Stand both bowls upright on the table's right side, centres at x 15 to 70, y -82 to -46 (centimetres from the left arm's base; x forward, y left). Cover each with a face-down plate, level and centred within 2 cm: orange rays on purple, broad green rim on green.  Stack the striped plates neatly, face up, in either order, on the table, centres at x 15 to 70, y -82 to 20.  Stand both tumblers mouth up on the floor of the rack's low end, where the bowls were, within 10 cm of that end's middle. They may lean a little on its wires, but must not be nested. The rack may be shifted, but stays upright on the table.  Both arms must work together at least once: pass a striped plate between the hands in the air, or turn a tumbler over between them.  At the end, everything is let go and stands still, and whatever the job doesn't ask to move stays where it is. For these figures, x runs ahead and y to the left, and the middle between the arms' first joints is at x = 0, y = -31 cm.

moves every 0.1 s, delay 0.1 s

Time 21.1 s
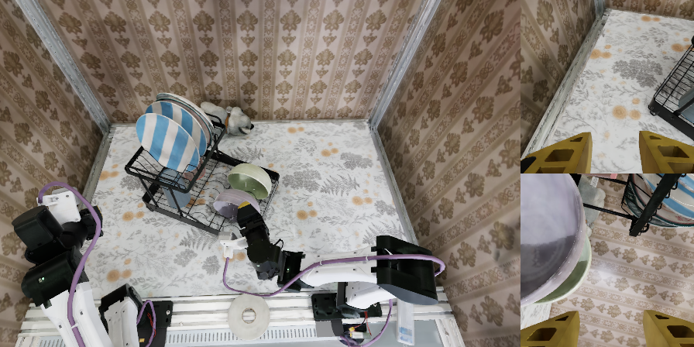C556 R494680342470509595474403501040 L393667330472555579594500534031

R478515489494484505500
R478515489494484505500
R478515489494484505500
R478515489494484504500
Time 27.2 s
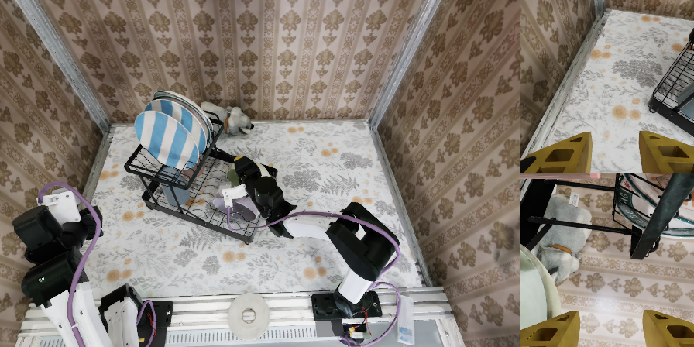C556 R487680381452506588486401499040 L393667330472555579594500534031

R506537503490500493500
R506537503490500493500
R506537503490500493500
R506537503490500493500
R506537503490499493500
R506537503490499493500
R506537503490499493500
R506537503490499493500
R506537503490499493500
R506537503490499493500
R506537503490499493500
R500500500500500500500
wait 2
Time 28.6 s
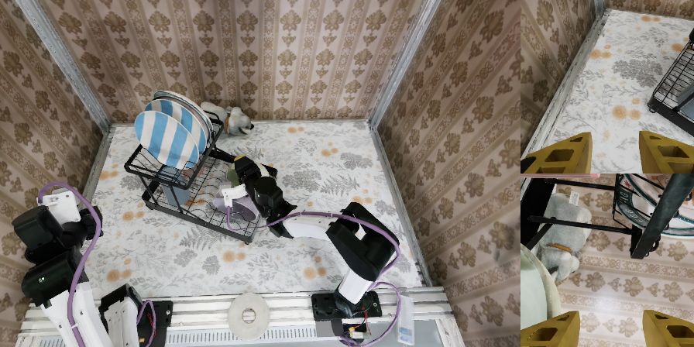C556 R487680381453506588486401499040 L393667330472555579594500534031

hold
R499502501
R499502501
R496501493499494501500
R492501486498490503500
R499500474498491503500
R505501462498491502500
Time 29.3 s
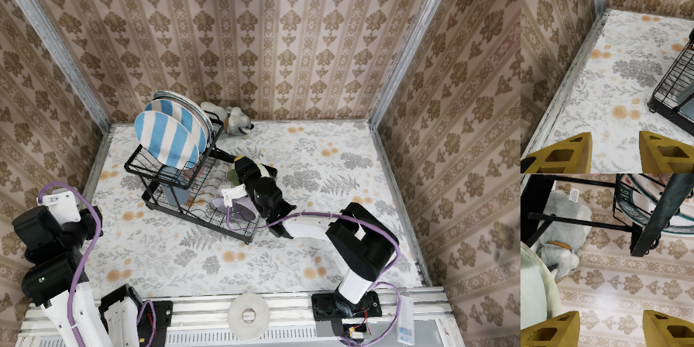C556 R488680380454506589486401499040 L393667330472555579594500534031

R508505456496490501500
R503504457494489501500
R496504464494488502500
R496506470493487502500
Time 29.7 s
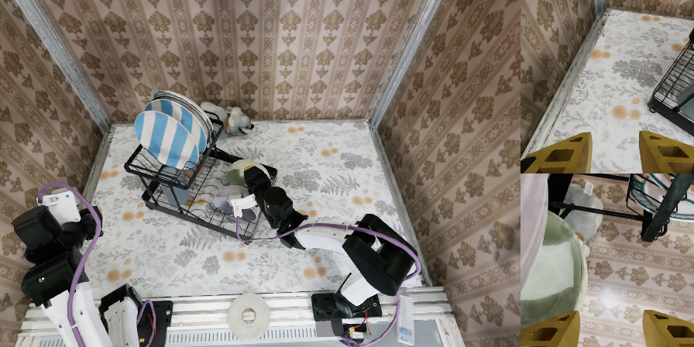C556 R495683372455511588482402503040 L393667330472555579594500534031

R497508475492487502500
R495509476491486502500
R494506478492486503500
R492502482495488504500
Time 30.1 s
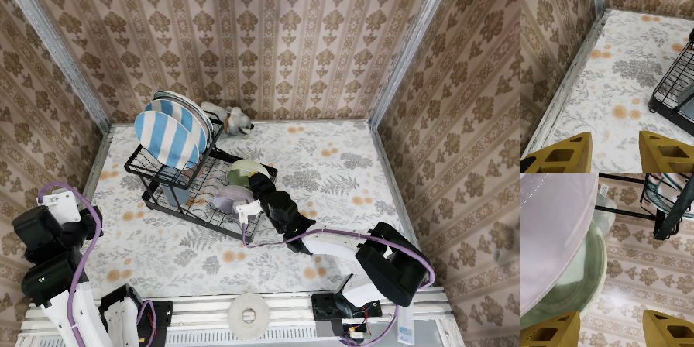C556 R499686369454517587478403508040 L393667330472555579594500534031

R491499486497490504500
R490495489499492504500
R491492491501494504500
R492490493502495504500
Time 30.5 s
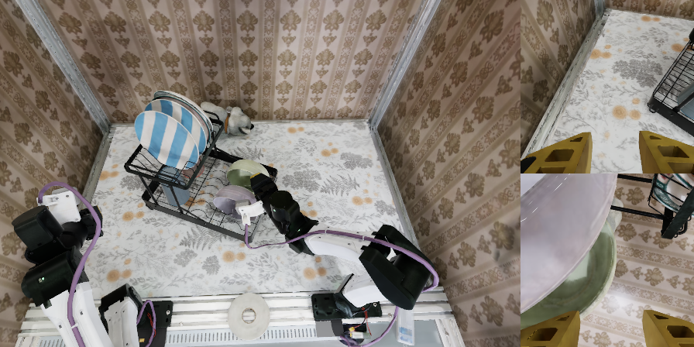C556 R500687369455520587476403510040 L393667330472555579594500534031

R491490493502495504500
R490490492501494504500
R488490491501492505500
R487491491501492505500
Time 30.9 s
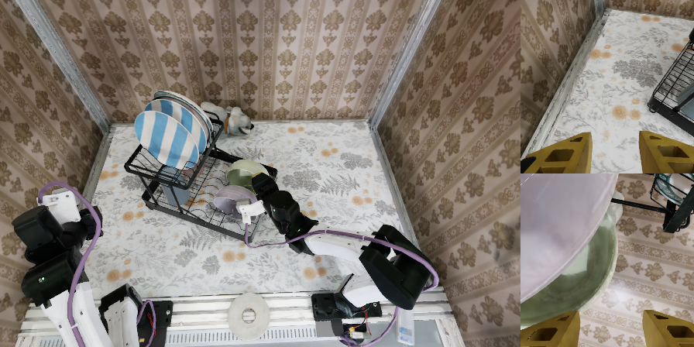C556 R502687369458520588476404510040 L393667330472555579594500534031

R486491490501491505500
R486491490501491505500
R486491490501491505500
R486491490501491505500
R486491490501491505500
R486491491501491505500
R488491491501492505500
R490492493501494505500
R492493494501495505500
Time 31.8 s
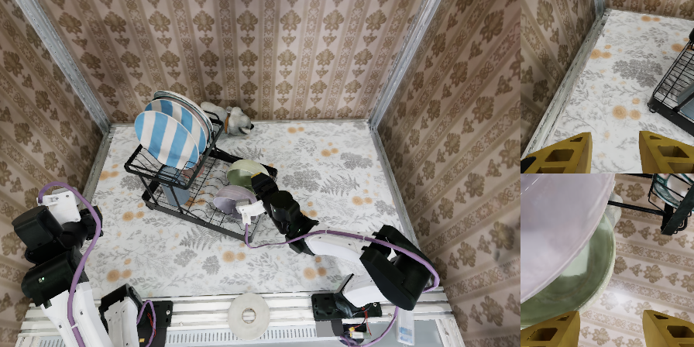C556 R501687369456520588476403509040 L393667330472555579594500534031

R492493494501495504500
R492493494501495504500
R492493494501495504500
R492493494501495504500
R492493494501495504500
R493494495500495504500
R495496496500497504500
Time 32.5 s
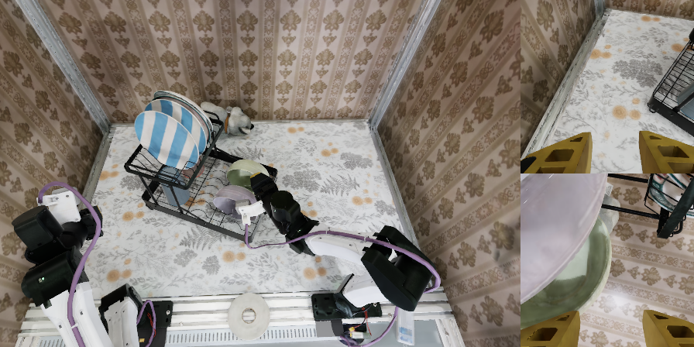C556 R500686368454519587477403509040 L393667330472555579594500534031

R497498498500498502500
R498500499
hold
hold
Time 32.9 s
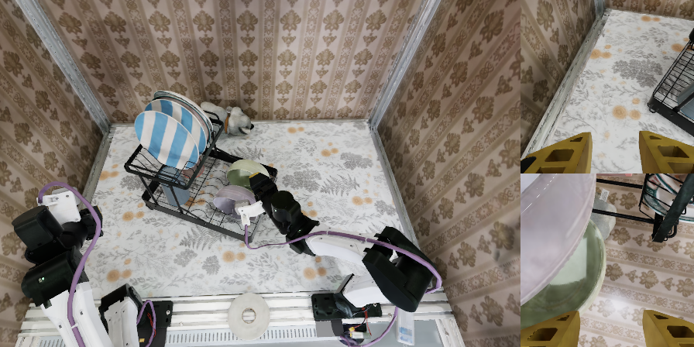C556 R499685367452518586478403508040 L393667330472555579594500534031

hold
R506498489499500500500
R512496479497500499500
R513493469
R512495465497502498500
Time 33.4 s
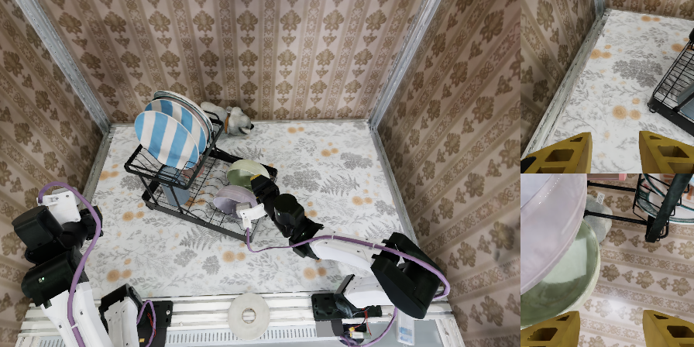C556 R500682363449515585481402506040 L393667330472555579594500534031

R500510466497504496500
R492523470497506494500
R487531474497508493500
R490530478499509493500
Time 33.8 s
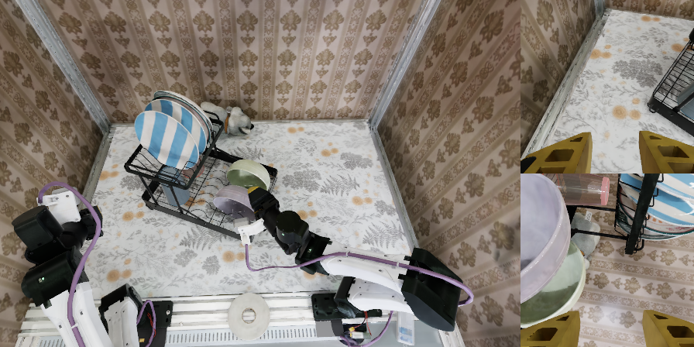C556 R497678349445513582483402504040 L393667330472555579594500534031

R498522489500510495500
R497512495501511498500
R494505498502510500500
R492504499502509500500
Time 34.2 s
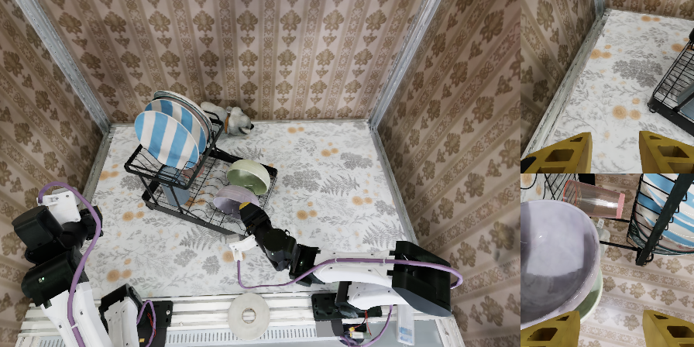C556 R492685342447515584478403504040 L393667330472555579594500534031

R490499504502506501500
R492494511502506503500
R491491513502505504500
R491491513502504503500
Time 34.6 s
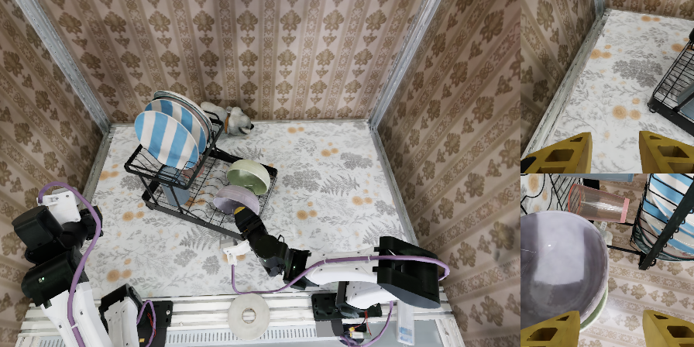C556 R489687341448515584478403504040 L393667330472555579594500534031

R492493513501504502500
R497496512501504500500
R501499510501504498500
R504502508500504497500
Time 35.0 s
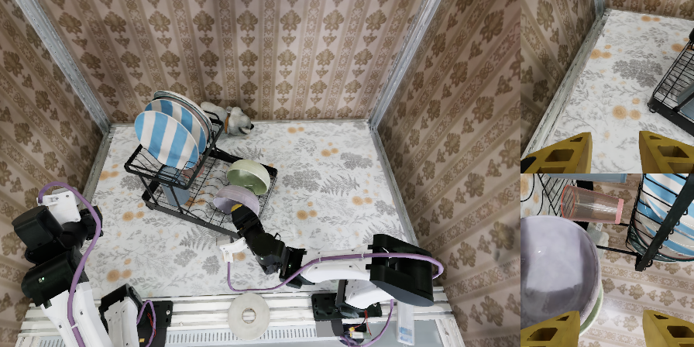C556 R487686342449513585480402503040 L393667330472555579594500534031

R503502507500503497500
R503502507500503497500
R503502507500503497500
R502502507500503497500
R502502506500503497500
R501502505500503497500
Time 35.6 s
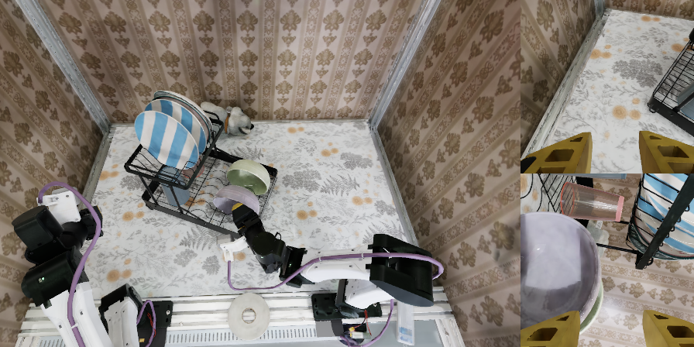C556 R488686343449513585480402503040 L393667330472555579594500534031

R501502505500502497500
R501502505500502497500
R501502505500502497500
R500502504500502497500
R500502504500502497500
R500502503500502497500
R500502503500502497500
R500502503500502497500
R500502504500502497500
R500502504500502497500
R500502503500502497500
R500503503500502497500
R500503503500502497500
R495504511501501499500
R489505520
